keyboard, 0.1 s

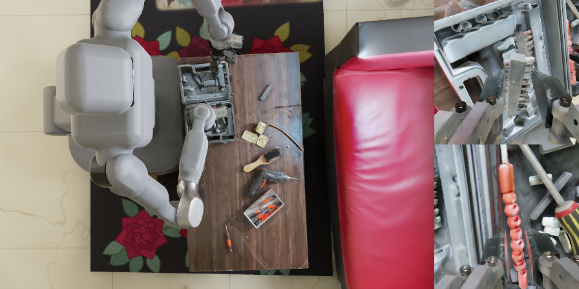R -107 1965 137, -3 99 15, 18 15 -97, 20. L -63 1900 286, -9 89 -45, -17 -45 -88, 25. Camera 1992, -3 100 0, 100 3 0

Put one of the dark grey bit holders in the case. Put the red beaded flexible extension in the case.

R> d2 r6 w1 L> w1 x25
